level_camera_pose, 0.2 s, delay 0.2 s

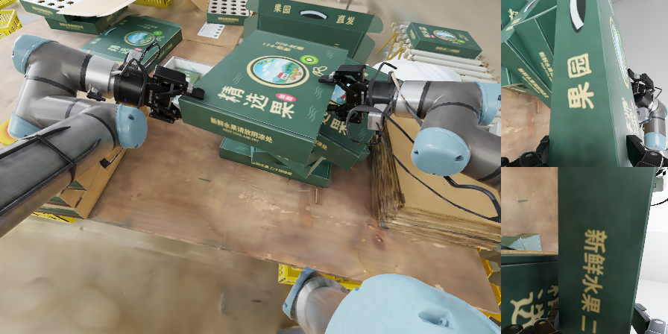R 217 361 503, -72 40 57, -38 -91 16, 76. L -92 366 424, 94 35 4, 35 -93 -14, 81. Camera 767, 6 81 58, 100 -8 0
R554590376428540557462409516076 L477591356594535504535407486081

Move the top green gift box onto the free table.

R547590373426540554461409515040 L471590350594534507535407486040
